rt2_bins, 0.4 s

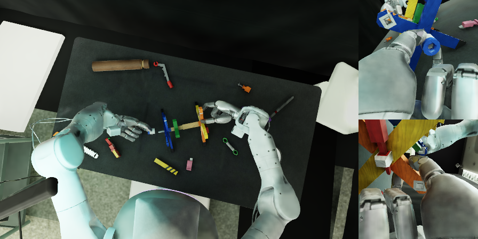R 452 -71 112, -54 82 -22, -68 -27 68, 23, tips -48 -80 197, -46 -112 198, -27 -79 96, -7 -82 91, 12 -87 82. L 362 132 95, -22 -95 20, -37 -11 -92, 20, tips -49 80 193, -49 112 194, -26 78 96, -7 82 92, 11 86 82. Camera 381 10 1287, 4 1 -100, 16 -99 0

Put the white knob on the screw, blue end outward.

0 128 128 128 128 128 128 255 128 128 128 128 128 128 128 128 128 128 128 128 128 128 128 125 123 129 118 140 143 255 128 128 128 128 128 128 128 128 128 128 128 128 128 128 128
